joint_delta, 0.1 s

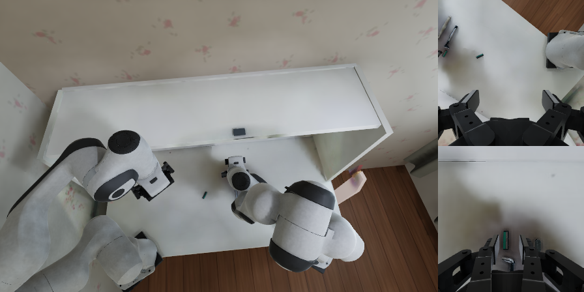R joints 71 25 -68 -162 13 186 3, 337 -94 90, 47 0 -88, 0 -100 0, 28. L joints 1 -58 4 -146 4 88 50, 176 205 433, 0 1 -100, -58 81 0, 85. Camera -116 -1 1247, 47 -2 -88, -9 -100 -2

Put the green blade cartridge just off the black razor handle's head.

done
